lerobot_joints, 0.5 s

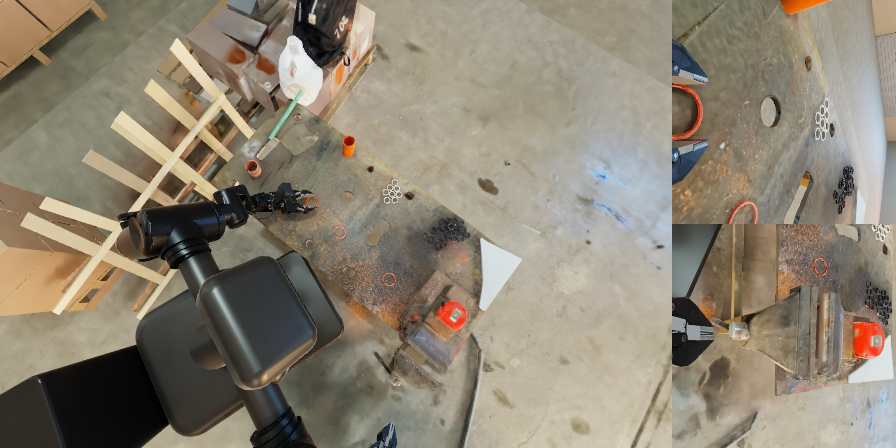R joints 110 -24 -66 -149 -51 16 21, 127 -414 235, 56 19 -80, 32 -95 0, 0. L joints 45 23 8 -111 14 4 -17, 289 297 30, 82 -29 -50, -34 -94 0, 47. Camera 205 -24 1034, 12 19 -98, 85 -52 0
{"right_j1.pos": 110.4, "right_j2.pos": -23.9, "right_j3.pos": -66.5, "right_j4.pos": -149.3, "right_j5.pos": -51.5, "right_j6.pos": 16.0, "right_j7.pos": 20.7, "right_grip.pos": 0, "left_j1.pos": 45.5, "left_j2.pos": 22.8, "left_j3.pos": 7.8, "left_j4.pos": -110.8, "left_j5.pos": 13.7, "left_j6.pos": 4.3, "left_j7.pos": -17.3, "left_grip.pos": 44}

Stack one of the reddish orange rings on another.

{"right_j1.pos": 110.4, "right_j2.pos": -23.9, "right_j3.pos": -66.5, "right_j4.pos": -149.3, "right_j5.pos": -51.5, "right_j6.pos": 16.0, "right_j7.pos": 20.7, "right_grip.pos": 0, "left_j1.pos": 43.9, "left_j2.pos": 22.8, "left_j3.pos": 7.0, "left_j4.pos": -109.5, "left_j5.pos": 13.4, "left_j6.pos": 4.6, "left_j7.pos": -17.2, "left_grip.pos": 3}
